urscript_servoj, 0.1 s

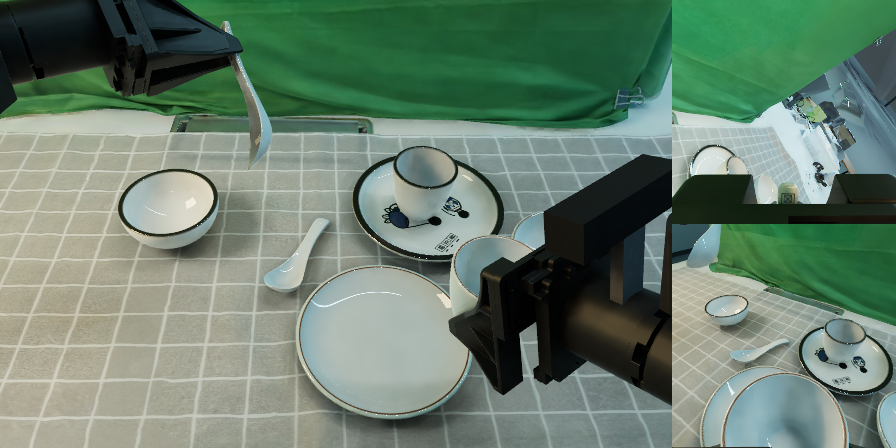R joints 34 61 29 8 0 0, 277 -107 133, 75 53 -40, 57 -82 0, 68. L joints -3 98 70 21 52 -50, 439 120 266, 57 -82 -8, -42 -37 83, 15. Camera 8 30 519, 69 -2 -73, 1 -100 3
servoj([0.6005, 1.0630, 0.5035, 0.1475, -0.0062, -0.0062]) # right
rq_move(22) # right
servoj([-0.0581, 1.7077, 1.2192, 0.3652, 0.9003, -0.8782]) # left
rq_move(204) # left

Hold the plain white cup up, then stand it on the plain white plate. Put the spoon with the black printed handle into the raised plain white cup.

servoj([0.6121, 1.0626, 0.5488, 0.1339, 0.0047, -0.0021]) # right
rq_move(76) # right
servoj([-0.0550, 1.6486, 1.1964, 0.4505, 0.9500, -0.9096]) # left
rq_move(255) # left
